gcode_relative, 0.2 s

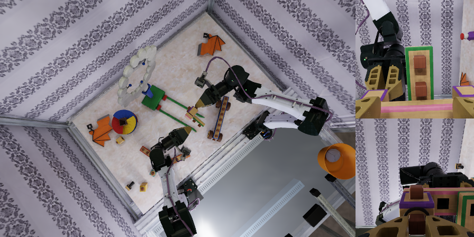R 304 -44 303, 10 99 -5, 3 -5 -100, 13. L 255 47 237, -9 -100 3, 9 -3 -100, 59. Camera 259 98 950, 9 -6 -99, -65 -76 -1

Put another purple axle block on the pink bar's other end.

T1 G91 G1 X-0.1 Y0.5 Z-0.2 A0.0 B0.0 C0.1 S0.5
T2 G91 G1 X2.3 Y-5.3 Z-1.9 A-0.5 B1.1 C-0.1 S65.1
